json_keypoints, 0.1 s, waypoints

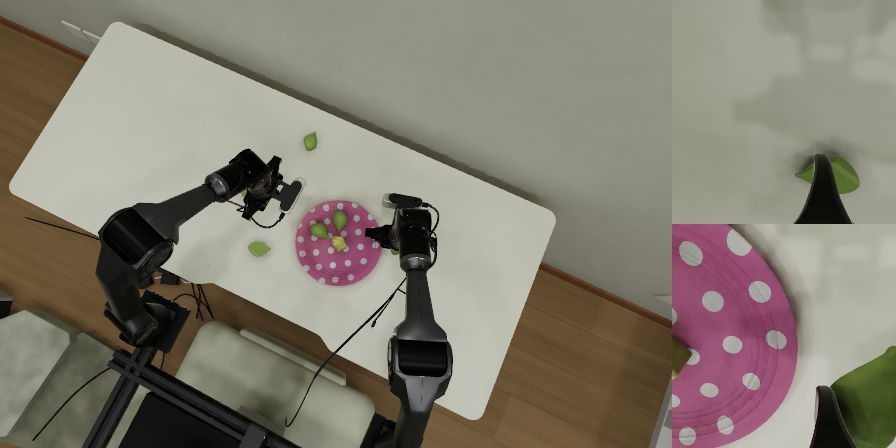R 420 -120 97, -5 -1 -100, 32 -95 0, 35. L 379 220 101, 0 4 -100, -100 -2 0, 46. Camera 234 -54 1097, 16 8 -98, 46 -89 0
{"right": {"points": [425.2, -118.7, 216.7, 410.8, -94.1, 96.9, 428.5, -146.5, 96.8]}, "left": {"points": [378.7, 215.3, 220.8, 346.1, 219.9, 100.8, 412.1, 221.0, 101.0]}}

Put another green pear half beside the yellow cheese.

{"right": {"points": [357.3, -40.6, 217.9, 334.6, -24.8, 98.6, 361.9, -65.4, 98.1]}, "left": {"points": [381.3, 272.8, 209.5, 349.7, 277.4, 89.2, 415.7, 277.5, 90.0]}}
